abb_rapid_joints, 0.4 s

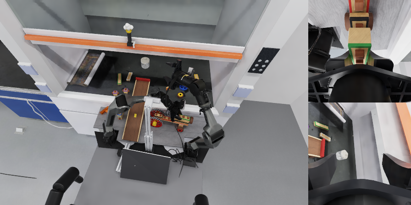R joints 39 70 -102 13 54 103, 233 -56 442, 64 72 -27, 45 -7 89, 74. L joints -61 112 -92 -29 47 46, 168 -180 84, -7 -60 -79, 100 -7 -3, 31. Camera -461 -101 1108, 57 10 -82, 17 -98 1
T_ROB_R: MoveAbsJ [39.0,69.9,-101.9,12.6,53.6,103.4], vmax, fine, tool0;
T_ROB_R: g_MoveTo 73.9;
T_ROB_L: MoveAbsJ [-60.9,111.9,-92.3,-29.3,47.1,46.5], vmax, fine, tool0;
T_ROB_L: g_MoveTo 31.4;

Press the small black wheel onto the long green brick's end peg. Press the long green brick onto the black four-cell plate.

T_ROB_L: MoveAbsJ [-60.8,112.4,-91.7,-29.7,46.9,46.7], vmax, fine, tool0;
T_ROB_L: g_MoveTo 15.7;
